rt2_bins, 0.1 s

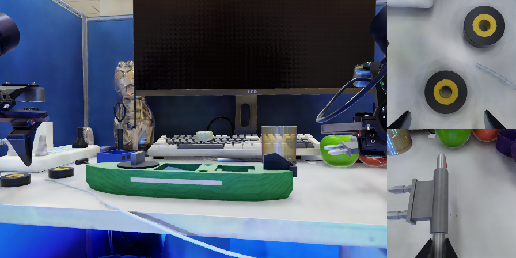R 387 -275 58, 86 -18 -48, -22 -98 -2, 10. L 430 278 46, 49 -2 -87, -5 -100 0, 62. Camera -33 -16 111, 100 0 -4, 0 -100 0

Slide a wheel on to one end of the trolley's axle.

0 128 134 140 128 127 137 255 132 128 120 128 128 128 76
